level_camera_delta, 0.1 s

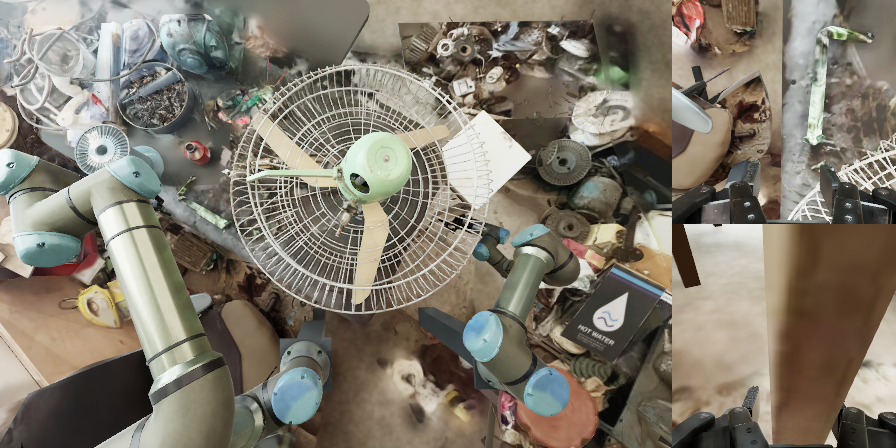R 585 1614 209, -67 61 41, 51 -2 86, 56. L -439 777 83, 27 95 -15, 50 0 87, 52. Camera 1006, 1 99 10, 100 -1 0

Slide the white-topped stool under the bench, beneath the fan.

R497501495499500500499 L500500500500500500501
